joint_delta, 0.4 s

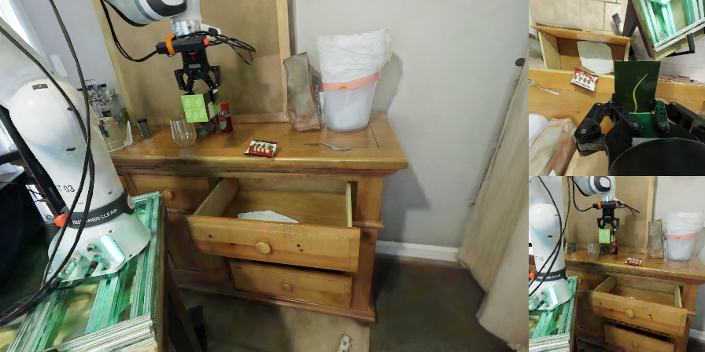R joints 19 -25 23 -144 10 120 -26, 296 280 197, -2 -1 -100, -88 47 2, 67. Camera 224 -584 354, 24 85 -47, 94 -32 -11

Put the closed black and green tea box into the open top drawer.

R462496463476480528456460
